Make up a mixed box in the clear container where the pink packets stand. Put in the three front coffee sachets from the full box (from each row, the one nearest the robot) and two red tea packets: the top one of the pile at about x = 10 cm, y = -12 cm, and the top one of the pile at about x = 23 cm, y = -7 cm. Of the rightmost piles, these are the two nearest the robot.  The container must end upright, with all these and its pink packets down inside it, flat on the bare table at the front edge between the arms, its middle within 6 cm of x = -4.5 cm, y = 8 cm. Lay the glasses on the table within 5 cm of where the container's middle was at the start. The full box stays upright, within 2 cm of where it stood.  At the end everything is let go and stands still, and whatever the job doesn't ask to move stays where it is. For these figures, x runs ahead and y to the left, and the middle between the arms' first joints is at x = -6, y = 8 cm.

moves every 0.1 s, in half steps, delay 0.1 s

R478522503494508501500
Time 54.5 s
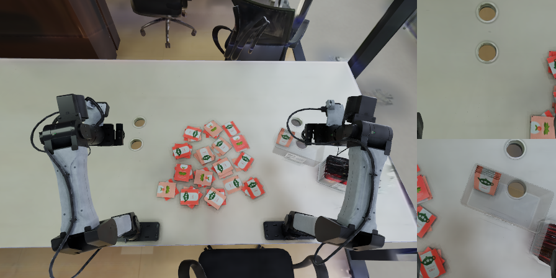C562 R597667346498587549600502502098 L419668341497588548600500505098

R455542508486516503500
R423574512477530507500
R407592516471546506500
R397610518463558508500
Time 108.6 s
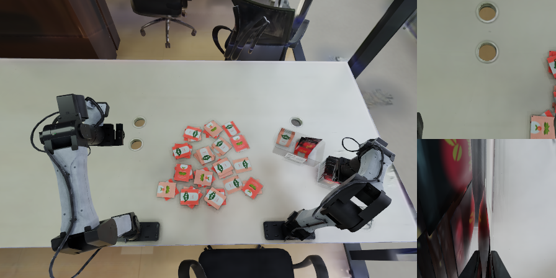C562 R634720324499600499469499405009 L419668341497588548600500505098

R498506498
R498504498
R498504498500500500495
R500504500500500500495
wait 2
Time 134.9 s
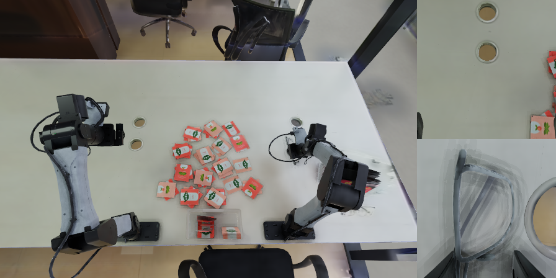C562 R604741365493592539598500518046 L419668341497588548600500505098

R486498503503496504511
R488498501
R490498500
R492498500
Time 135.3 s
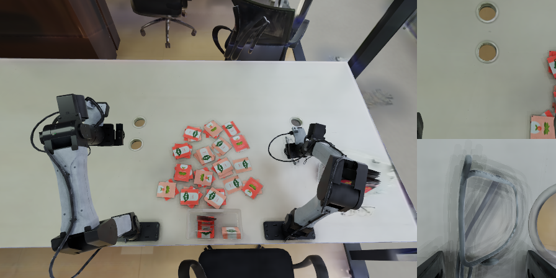C562 R604741365492592539598500519062 L419668341497588548600500505098

R494498499
R494498499
R495498497
R495500497
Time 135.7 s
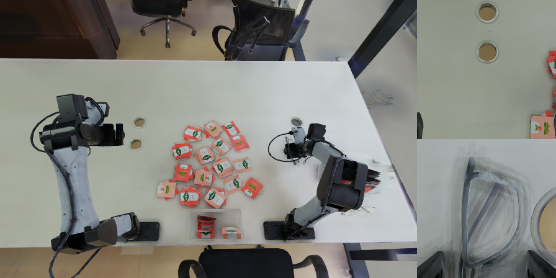C562 R603741366492591540598500520062 L419668341497588548600500505098

hold
hold
R500482498
R502466500
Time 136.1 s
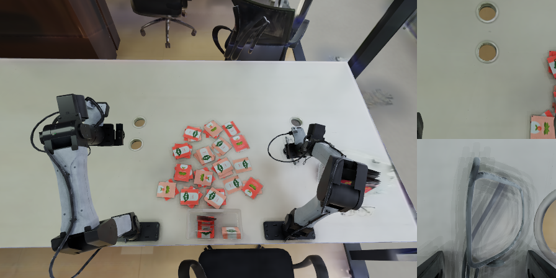C562 R602740365491591540598501521062 L419668341497588548600500505098

R505440497
R515414503507502494500
R524376507513504493500
R533346511518504490500
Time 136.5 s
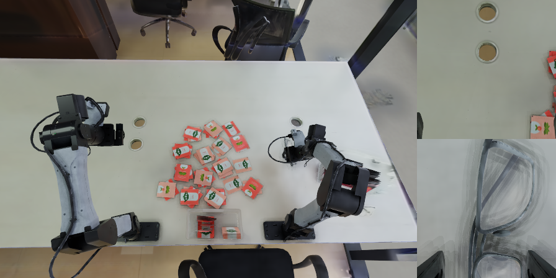C562 R599737358486594531597507521062 L419668341497588548600500505098

R535344511520502490500
R537356511520504490500
R535390513518504490500
R532416514516502490500
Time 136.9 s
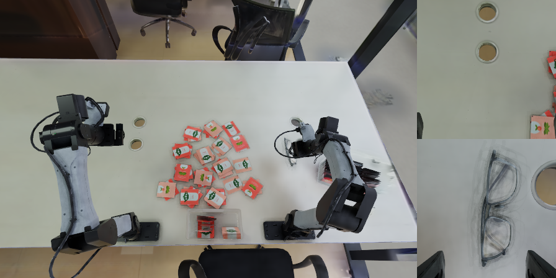C562 R600718355486593533597506522062 L419668341497588548600500505098

R528442517514502491500
R526454517512504489500
R526458519512504489500
R526458519512504489500
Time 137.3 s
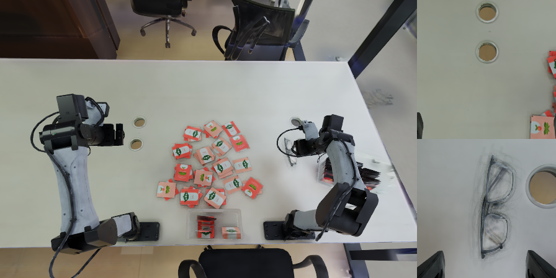C562 R601714355486593534597506522062 L419668341497588548600500505098

R526458519514504489500
R526458519512504489500
R523466513511504492500
R520482508505504493500
R512496499
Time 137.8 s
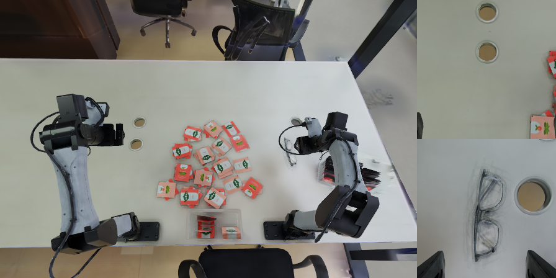C562 R603709357489591539598503522062 L419668341497588548600500505098

R506500501
hold
hold
hold
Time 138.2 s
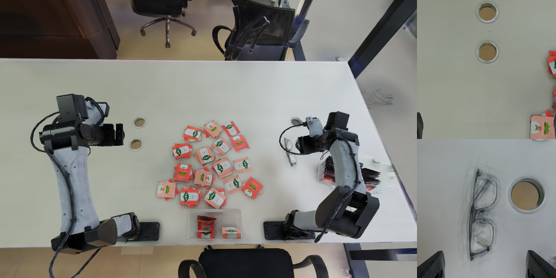C562 R604709358491591540598501521062 L419668341497588548600500505098

hold
hold
hold
hold
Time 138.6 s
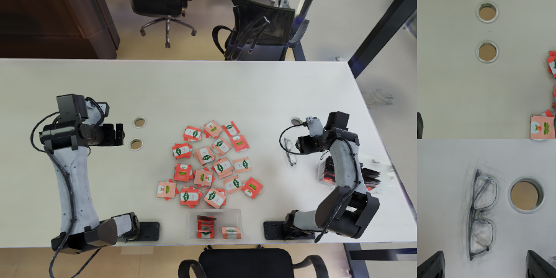C562 R604708358491591540598500521062 L419668341497588548600500505098

hold
hold
hold
hold
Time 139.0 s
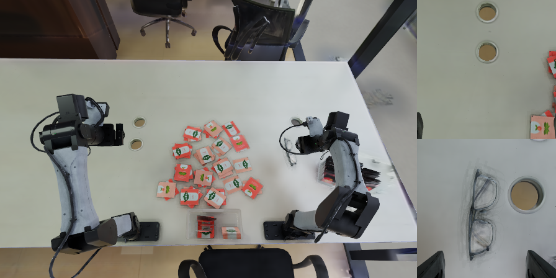C562 R604708358491591540598500521062 L419668341497588548600500505098

hold
hold
hold
hold
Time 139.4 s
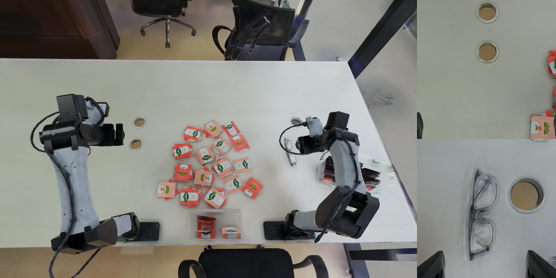C562 R604708358491591540598500521062 L419668341497588548600500505098

done
